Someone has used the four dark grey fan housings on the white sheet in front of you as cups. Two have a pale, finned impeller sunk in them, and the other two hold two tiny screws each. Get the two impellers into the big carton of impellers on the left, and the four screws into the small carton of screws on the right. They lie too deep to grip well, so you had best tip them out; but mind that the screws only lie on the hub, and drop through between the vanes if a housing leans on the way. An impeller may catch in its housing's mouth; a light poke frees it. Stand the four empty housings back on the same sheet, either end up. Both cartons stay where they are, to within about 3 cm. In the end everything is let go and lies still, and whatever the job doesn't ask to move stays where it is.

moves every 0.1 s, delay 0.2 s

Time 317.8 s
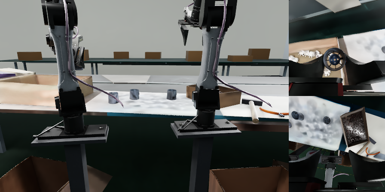C516 R557498468493588547599500513087 L413528502524537590595508471054

L547555515495481495490
L541569514493482496490
L529575508492483497490
L520572503493485498490
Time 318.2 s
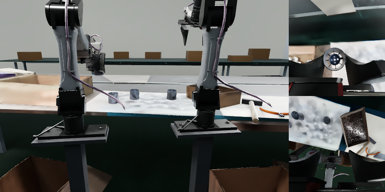C516 R557498468493588547599500513087 L437537512517533593598502481054

L508561498495488499490
L502553495496491499490
L498542492496494500490
L498534491496496500490
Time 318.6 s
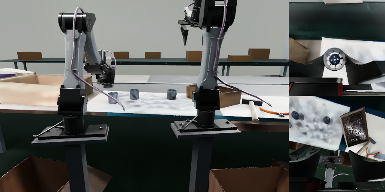C516 R557498468493588547599500513087 L445557516507536593600500493054

L500524490497498500490
L501518490
L502514490497501500490
L502512491497501500490
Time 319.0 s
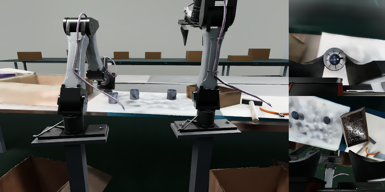C516 R557498468493588547599500513087 L444564516502536593600500498054

L502512491497501500490
L502512491497501500490
L502512491497501500490
L502510492
L502505495
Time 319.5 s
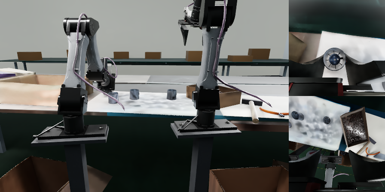C516 R557498468493588547599500513087 L444566515502537593600500498054

L502501498
hold
hold
hold
